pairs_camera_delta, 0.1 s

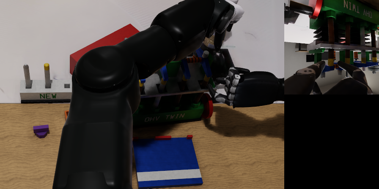R 162 -26 814, -68 -33 65, -72 47 -51, 22, tips -1 94 171, -1 137 178, -14 100 120, -32 100 119, -50 103 119. L 184 -130 821, 8 55 83, 47 -76 46, 57, tips -2 88 168, -6 155 175, 7 102 116, 26 106 115, 44 111 111. Camera 759, 16 -60 -78

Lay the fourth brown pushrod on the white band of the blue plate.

R: grip=+6 thumb thumb_x=+0 thumb_y=+1 thumb_z=+0 index index_x=+0 index_y=-1 index_z=+0 | L: position x=-2 y=+7 z=+10 rotation rx=+0.2 ry=-0.1 rz=-0.3 grip=+3 index index_x=+0 index_y=-1 index_z=+0
